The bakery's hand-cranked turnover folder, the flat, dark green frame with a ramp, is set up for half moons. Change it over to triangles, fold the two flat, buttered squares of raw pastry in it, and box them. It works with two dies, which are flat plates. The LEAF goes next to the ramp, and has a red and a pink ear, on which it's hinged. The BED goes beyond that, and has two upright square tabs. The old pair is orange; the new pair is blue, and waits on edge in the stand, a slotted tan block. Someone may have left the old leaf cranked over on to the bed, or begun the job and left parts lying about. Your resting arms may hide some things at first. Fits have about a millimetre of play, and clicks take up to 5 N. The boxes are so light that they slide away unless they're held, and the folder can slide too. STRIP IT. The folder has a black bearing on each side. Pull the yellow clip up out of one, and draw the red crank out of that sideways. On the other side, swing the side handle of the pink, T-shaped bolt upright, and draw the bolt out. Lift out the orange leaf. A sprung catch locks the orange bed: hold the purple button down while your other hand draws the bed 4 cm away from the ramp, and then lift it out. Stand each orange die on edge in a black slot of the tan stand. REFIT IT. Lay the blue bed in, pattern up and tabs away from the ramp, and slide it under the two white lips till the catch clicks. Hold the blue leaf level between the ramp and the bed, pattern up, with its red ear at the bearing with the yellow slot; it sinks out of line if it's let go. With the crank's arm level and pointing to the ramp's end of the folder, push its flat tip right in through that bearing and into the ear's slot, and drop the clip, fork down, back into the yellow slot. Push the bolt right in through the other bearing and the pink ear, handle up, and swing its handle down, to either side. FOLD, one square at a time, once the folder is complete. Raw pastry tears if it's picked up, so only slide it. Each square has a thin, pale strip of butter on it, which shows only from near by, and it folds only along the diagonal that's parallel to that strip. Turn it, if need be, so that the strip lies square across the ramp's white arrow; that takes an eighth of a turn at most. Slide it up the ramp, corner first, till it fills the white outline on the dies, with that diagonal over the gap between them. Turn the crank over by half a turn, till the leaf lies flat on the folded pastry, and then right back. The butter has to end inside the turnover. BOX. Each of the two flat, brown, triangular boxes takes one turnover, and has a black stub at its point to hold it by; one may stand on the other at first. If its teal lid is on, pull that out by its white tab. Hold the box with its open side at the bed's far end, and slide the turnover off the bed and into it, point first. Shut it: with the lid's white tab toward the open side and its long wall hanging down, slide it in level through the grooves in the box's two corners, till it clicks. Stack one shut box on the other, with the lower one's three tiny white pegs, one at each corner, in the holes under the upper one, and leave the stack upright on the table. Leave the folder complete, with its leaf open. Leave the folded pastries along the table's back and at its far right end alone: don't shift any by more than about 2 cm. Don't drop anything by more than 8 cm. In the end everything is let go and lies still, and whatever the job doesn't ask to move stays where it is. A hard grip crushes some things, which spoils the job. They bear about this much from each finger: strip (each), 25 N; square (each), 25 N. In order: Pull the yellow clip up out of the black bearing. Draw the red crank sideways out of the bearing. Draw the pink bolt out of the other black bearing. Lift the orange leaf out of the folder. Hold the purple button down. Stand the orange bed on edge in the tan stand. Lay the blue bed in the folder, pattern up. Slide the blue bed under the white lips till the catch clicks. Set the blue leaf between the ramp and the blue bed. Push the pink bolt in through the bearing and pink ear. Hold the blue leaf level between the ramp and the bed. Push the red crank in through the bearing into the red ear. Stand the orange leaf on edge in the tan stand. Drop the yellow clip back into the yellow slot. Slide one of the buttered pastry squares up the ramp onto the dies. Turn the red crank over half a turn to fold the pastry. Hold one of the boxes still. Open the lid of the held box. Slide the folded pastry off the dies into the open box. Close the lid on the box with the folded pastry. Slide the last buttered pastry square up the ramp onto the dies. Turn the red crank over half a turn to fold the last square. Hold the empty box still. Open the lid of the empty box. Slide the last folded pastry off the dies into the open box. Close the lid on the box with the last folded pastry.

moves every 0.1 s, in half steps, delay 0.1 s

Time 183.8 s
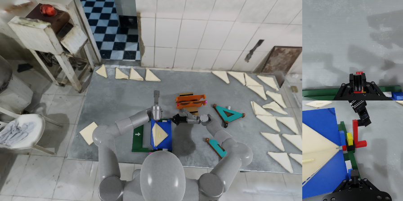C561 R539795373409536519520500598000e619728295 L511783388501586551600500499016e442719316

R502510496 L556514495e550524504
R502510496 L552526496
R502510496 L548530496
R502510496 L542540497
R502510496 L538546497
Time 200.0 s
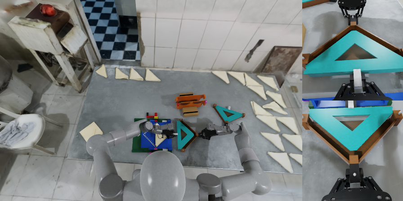C561 R595800341425567502503500600018e636728264 L548799342585553498498499400014e429735307

L494488500
L494482502
L488466503
L484452503
L476454504
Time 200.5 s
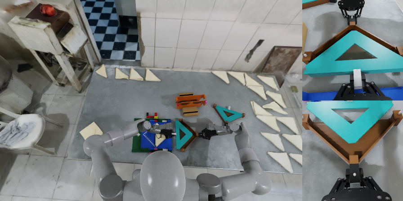C561 R595800341425567502503500600018e636728264 L545795342585553497498499400014e425732306

L472464502
L452476502
L438482501
L402484500502498502490
L375482496
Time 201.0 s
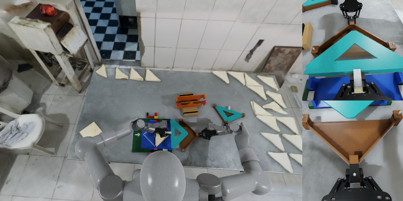C561 R595800341425567502503500600018e636728264 L533789341585553497497499400014e415727301

L362486501e420480428
L360492503502500502490e432486427
L360502503500498504490
L358508508
L358512510
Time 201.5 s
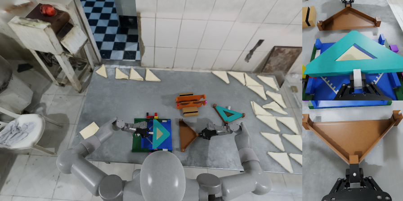C561 R595800341425567502503500600018e636728264 L499787340583555497497500400014e398722285

L356514510500496504490
L360516507500496506490
L364514507
L390514507
L416512507
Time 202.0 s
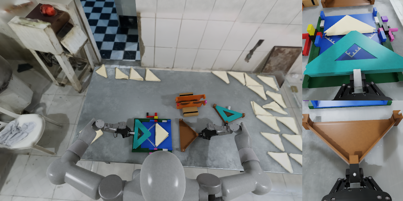C561 R595800341425567502503500600018e636728264 L464790341582557498498500400014e392719275

L465524509500498502490
L493538515500498504490
L513542511
L515540509
L510532503
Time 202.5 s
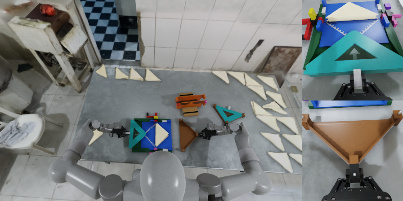C561 R595800341425567502503500600018e636728264 L458798343581559499499500400014e393721276

L504524502
L500512502
L500504502
L500500502500500502522
L500500502500500502522
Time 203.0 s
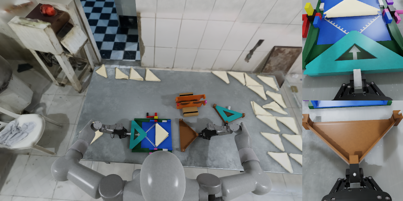C561 R595800341425567502503500600018e636728264 L459802343581559499499500400016e394723278

L502498504502500500518
L502498504
hold
hold
hold
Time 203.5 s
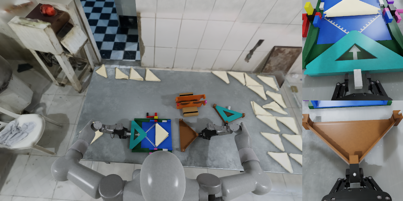C561 R595800341425567502503500600018e636728264 L459802344581559499499500400035e394723278

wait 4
R482488501 L484486501
R466476501 L468474501
R452490502500498500490 L466470505
R448510502 L472474504
R458520499 L492478503500498502505
R472518498500498500490 L506482502500498504505
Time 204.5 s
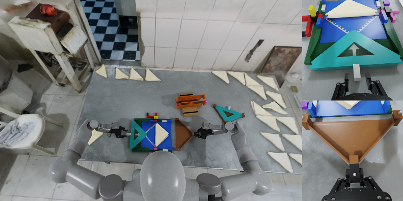C561 R586798342425567502503500600018e636728264 L454797344581559499498500400036e393721276

R488512497e501492508 L538482501500500506515
R494506496e503488508 L560482501498500506513
L602476498501502510526
R502496502 L632474497501502514520
L652482494501504514513
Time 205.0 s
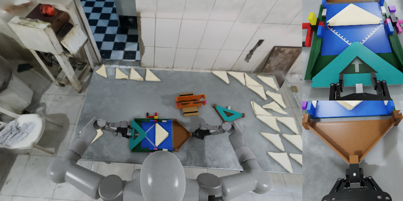C561 R584800342426567502502500600018e636727265 L469793344576565500500500400062e394719278

L654496494501504514500
L634506491501504512500
L612508493501502510500
L570508496499500508500
Re501488508 L542502495
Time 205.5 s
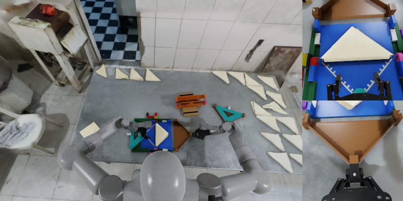C561 R584800342426567502502500600018e636727265 L501794343568574500499500400069e402720291

Re501488508 L516500501
R502496504 L506500500
hold
hold
hold
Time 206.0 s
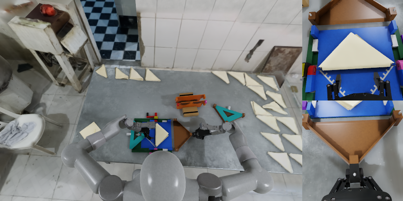C561 R584800342426567502502500600018e636725266 L504794343567574499499500400069e404721293

hold
hold
hold
hold
R494504500 L500512502501500518500
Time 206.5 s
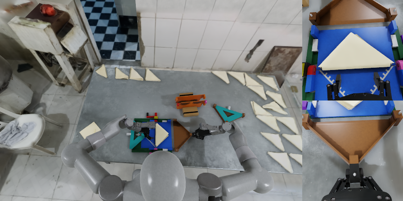C561 R584800342426567502502500600018e636725266 L504794343567574499499500400069e405720294

R486508501500500502490 L502522502501502534500
R484510499 L512522501501504540500
R486510497 L510524503502502544500
R488506497498498502490 L508518503503502532500
R490504497 L508508503501502518500
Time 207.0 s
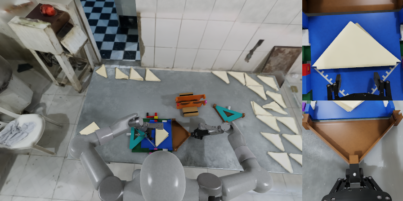C561 R581801342425566502502499600018e636726267 L505799343542591499499499400069e414717303

R494504498 L504510504501500510500
L510510503
Re502488504 L510510503
Re502486504 L512510501
R504498504 L518506501
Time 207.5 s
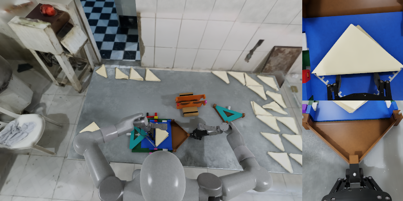C561 R579802341424565501501500600018e635726267 L508801344536593500498500400069e419717307

L524502498
R500502496 L530500500
R500498498 L536502499
R500496500 L544502496
R498496500 L546502496
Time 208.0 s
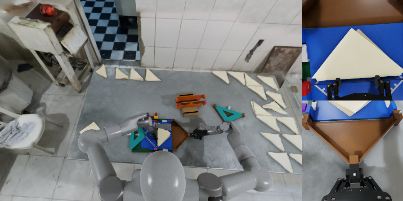C561 R580802342425566501501500600018e636725268 L515802344535594500499500400069e424718309

L548500496
L546500498
L546500496
L546502496
Re502486504 L548502496
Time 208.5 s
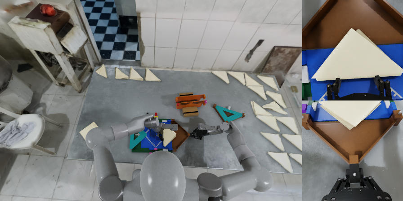C561 R580801342424566501501500600018e636725268 L526802343535594500498500400069e433721313

Re502486504 L546502496
R502496504 L544500498
L544500498
L542502499
L538502497
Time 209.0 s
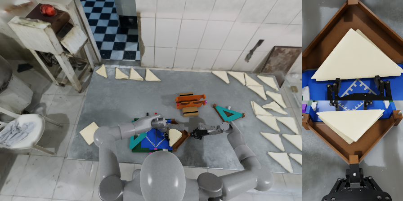C561 R580801342425566501501500600018e636724268 L537802342535594500498500400069e442723315

L536502497e535492507
L536500499e535490507
L530500504
L526500502
L514500501
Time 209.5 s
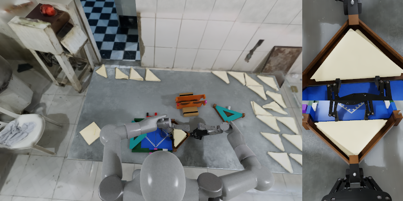C561 R580801342424566501501500600018e636723268 L546802342535593499498500400069e450722317

L504500502
hold
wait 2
L494498498
L490494499
L486484499500500496500
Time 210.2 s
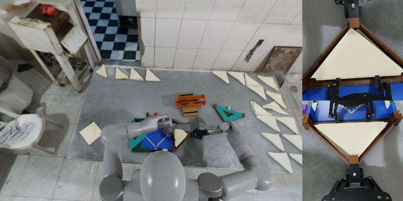C561 R580801342424566501501500600018e636723268 L546802342536593499498500400069e450722317

L486476501499500492500
R510500499 L480470502501500490500
R520500498 L476466500501500488500
R526500498 L458468501501500488478e437478489
R526500498 L444472505501500488478e426476482
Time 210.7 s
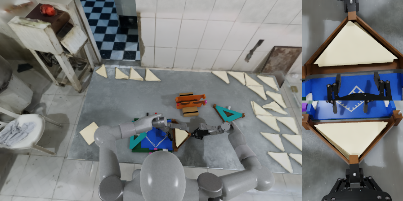C561 R582801342424565501501500600018e636723268 L541796341543590499498500400066e440721314

R534498499 L404476508501500484473
R540496499 L376478502500500480484
R544494500 L350490506500498480491
R544494500 L350498502501500482500
R534494501 L348504502499498484500
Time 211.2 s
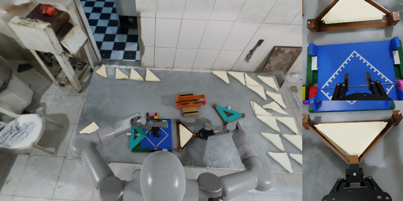C561 R591801341424565501501500600018e636723268 L514790343558582499497501400036e413717302

R524496502 L350504500499498482500
R510496501e500488506 L348506502499498482500e430508405
Re501486508 L346510505499496482500e447510414
R500496504 L350512504498496480500
R500496504 L350518504499496482500
